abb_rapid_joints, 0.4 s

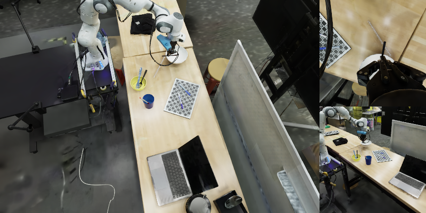R joints -25 17 5 -112 -7 121 -32, 214 530 103, 3 -17 -98, -96 -27 2, 5. Camera 1258 150 1371, -44 13 -89, 28 96 0
MoveAbsJ [-25.4,17.3,5.5,-112.0,-7.1,121.2,-32.3], vmax, fine, tool0;
g_MoveTo 5.5;

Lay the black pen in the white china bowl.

MoveAbsJ [-24.8,20.0,5.2,-110.1,-8.2,122.9,-30.6], vmax, fine, tool0;
g_MoveTo 0.0;
